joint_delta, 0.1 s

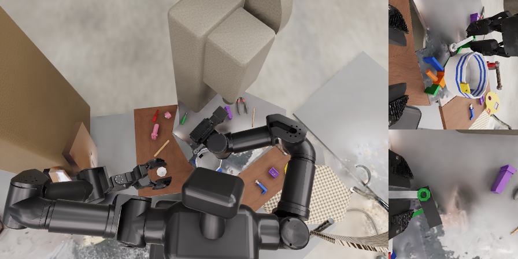R joints 89 -164 -73 -117 -167 -55 -82, 383 5 117, 18 -14 -97, -65 -76 -1, 19. L joints 3 114 -58 -140 43 -23 0, 218 176 138, 35 -74 -57, -91 -43 0, 55. Camera 20 58 1302, 32 1 -95, 6 -100 1

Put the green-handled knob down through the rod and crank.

R497500498500500500498500 L499498506501498504497501
